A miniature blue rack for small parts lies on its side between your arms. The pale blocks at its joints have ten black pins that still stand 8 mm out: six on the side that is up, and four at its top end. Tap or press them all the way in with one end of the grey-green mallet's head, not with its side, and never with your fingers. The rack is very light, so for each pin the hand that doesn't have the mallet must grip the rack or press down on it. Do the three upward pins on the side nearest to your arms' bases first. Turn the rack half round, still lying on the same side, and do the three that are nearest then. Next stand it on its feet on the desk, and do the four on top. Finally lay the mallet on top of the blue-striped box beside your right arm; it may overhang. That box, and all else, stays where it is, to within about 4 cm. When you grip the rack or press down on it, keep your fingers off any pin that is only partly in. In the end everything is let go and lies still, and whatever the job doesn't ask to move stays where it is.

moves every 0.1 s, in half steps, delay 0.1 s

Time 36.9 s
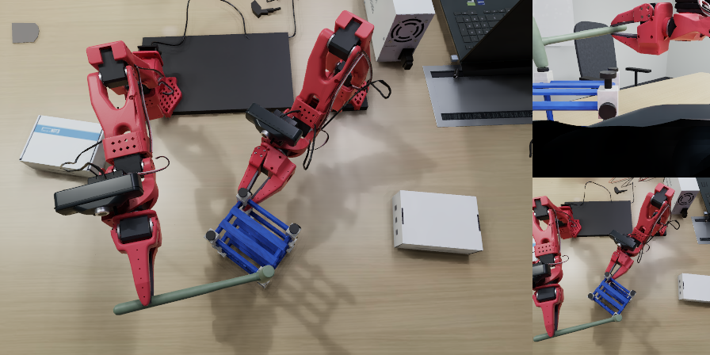C569 R470598251526502403487599498011 L489624286440500420580500440006

R548452540501484496490
R558470547501480498490
R550500540504482501490
R526516522504490501490
R506522506
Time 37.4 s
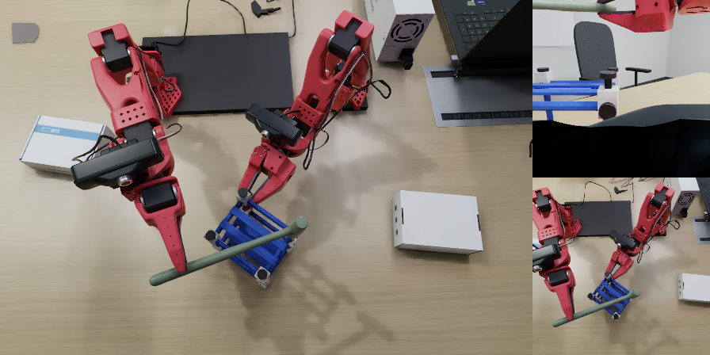C569 R481593260540502408488599497011 L489624286440500420580500440006

R496532501
R496540501501500503490
R496542501499500508490
R496542499498502512490
R496534499502502511490
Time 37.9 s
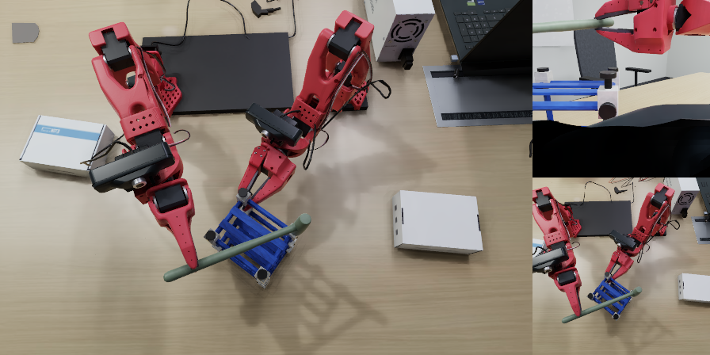C569 R481598261540496408487599490011 L489624286440500420580500440006

R496530499507502509490
R491506501511502499490
R488482504516502491490
R452470534513510494490
R416454566501518498490
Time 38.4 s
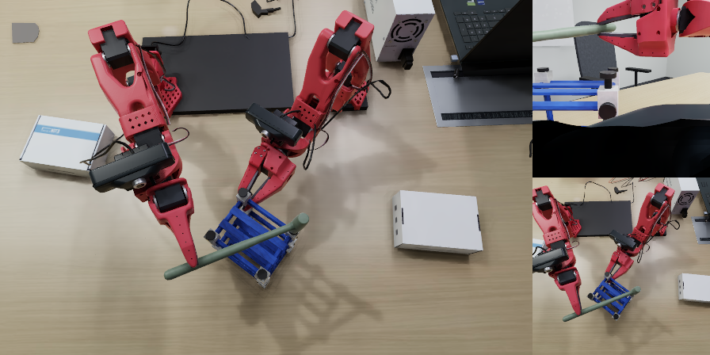C569 R478595264538500408489599495011 L489624286440500420580500440006

R404476575502524501490
R414514572510524501490
R450526540508514501490
R484530509504506501490
R496542499
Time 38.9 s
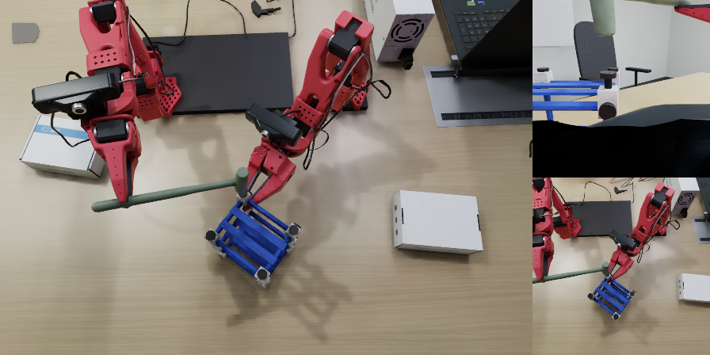C569 R462594278525500403488599497011 L489624286440500420580500440006

R496544499503502503490
R496548499503502510490
R496544499500502513490
R496538499505502510490
R496532499510502508490
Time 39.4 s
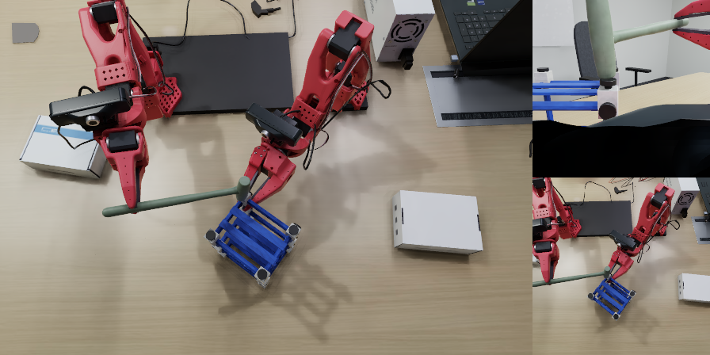C569 R462598278525494403486599490011 L489624286440500420580500440006

R496506499511502498490
R496486499514502490490
R489464496511504493490
R484444492503508497490
R471452492497512497490
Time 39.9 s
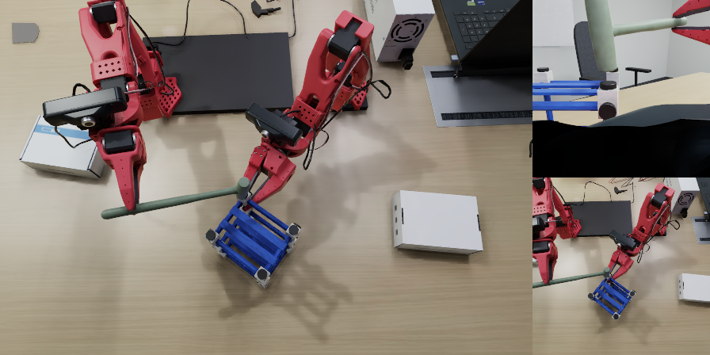C569 R461593277523501403487599498011 L489624286440500420580500440006

R463480491501514498490
R475500493504510499490
R492502497
R496504499
R496504499
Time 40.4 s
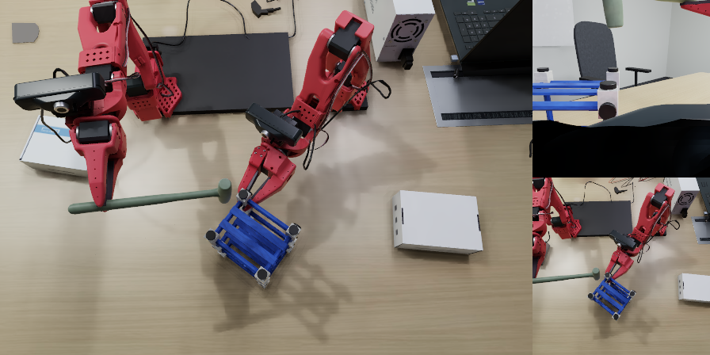C569 R456590276517500401488599498011 L489624286440500420580500440006

R496506499
R496506499
R498504499
R498504499
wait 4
R480500502506508502490 L500500500500500500521
R463502502509514503490 L500500500500500500521
R428496507513528505490 L503500499500500500516
R398490514519540507490 L505500498
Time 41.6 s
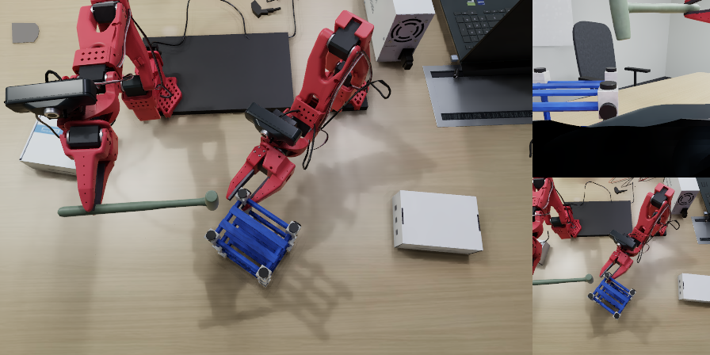C569 R448593275505512401488599512011 L488624286440500420580500440025

R382494523523548506490 L508502501500498500500
R383504527531546509490 L514502503501496498500
R393522535542542508490 L523502514506496496500
R405536543549536504490 L530500523508496494500
R412544548553532499490 L531500528515498488500
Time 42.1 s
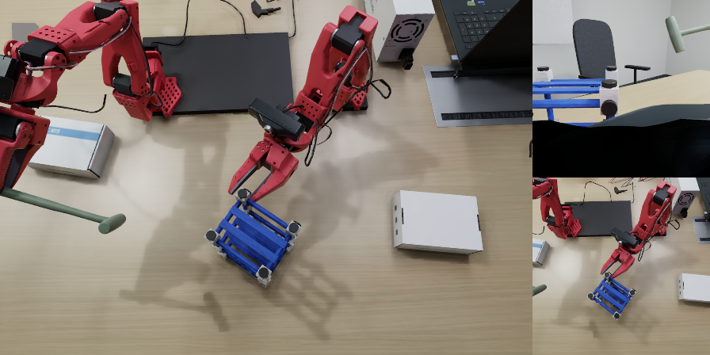C569 R418598284465545418495587549011 L491624289440503420580500440026

R415550551554528495490 L532496530520498486500
R423554558553522493490 L532486530525496481500
R432554561552516490490 L531484528531496477500
R441558566553508487490 L528476522530496481500
R446560570551504482490 L525474519527496482500
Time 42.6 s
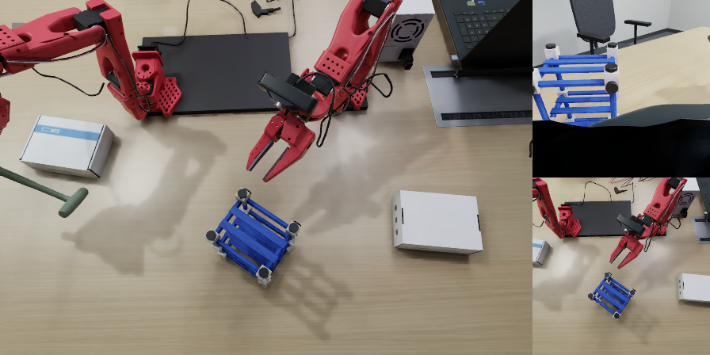C569 R398614299459582459514550585011 L498622298444537426580499440026

R450562572546500478490 L518472510517496489500
R452562572541498472490 L513480505508496494500
R461566571534494469490 L509488499
R464566568528492467490 L506490496
R477562554519492470490 L506494496
